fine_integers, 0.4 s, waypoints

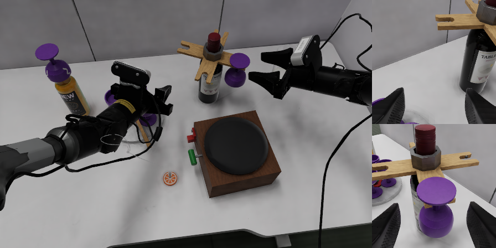R 451 -221 193, 58 77 -28, 80 -60 0, 62. L 443 29 165, 78 -46 -43, -50 -86 1, 56. Camera 17 1 694, 51 -5 -86, -10 -99 0
45104,-22051,19321,-19351,-9631,-14481,6186,44272,2871,16471,23609,-6306,14776,5642

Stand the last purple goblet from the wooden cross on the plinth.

45091,-22046,19306,-19353,-9639,-14474,6244,48771,-3193,23298,23190,-9327,13798,5612
